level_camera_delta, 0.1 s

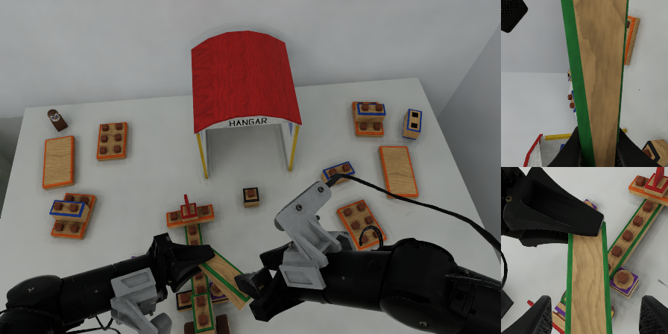R 10 519 143, -66 71 24, 64 36 68, 50. L -71 572 183, 85 33 41, -22 93 -29, 15. Camera 772, 0 86 51, 100 0 0

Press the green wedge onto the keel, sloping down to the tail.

R500500500500500500499 L503501503496498495485
